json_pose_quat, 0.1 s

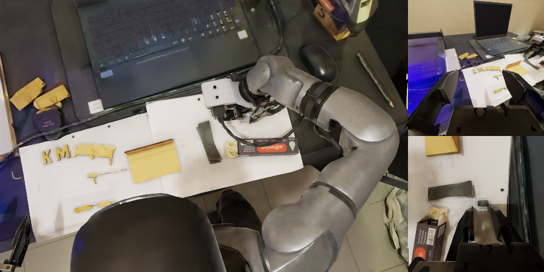R 271 -137 16, 2 49 -87, 100 -7 -2, 28. L 161 277 148, 88 -38 -28, -38 -92 4, 80. Camera 72 -39 736, 21 -7 -97, -28 -96 0
{"right": {"position": [0.271, -0.137, 0.016], "rotation": [0.181, -0.710, -0.656, -0.181], "gripper": 0.028}, "left": {"position": [0.161, 0.277, 0.148], "rotation": [0.133, 0.786, -0.144, 0.587], "gripper": 0.080}}

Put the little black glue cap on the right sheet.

{"right": {"position": [0.272, -0.137, 0.037], "rotation": [0.182, -0.710, -0.656, -0.183]}, "left": {"position": [0.160, 0.277, 0.148]}}
